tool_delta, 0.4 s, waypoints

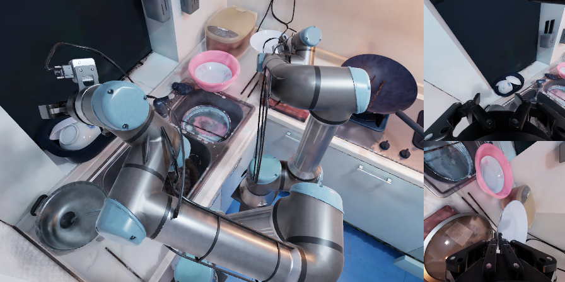R 316 879 1100, -17 76 63, -20 -65 73, 6. L -328 502 439, -63 59 51, 77 36 53, 88. Camera 1315, 0 83 56, 100 0 0

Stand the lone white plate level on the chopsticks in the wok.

R329410414500469536494 L500500500
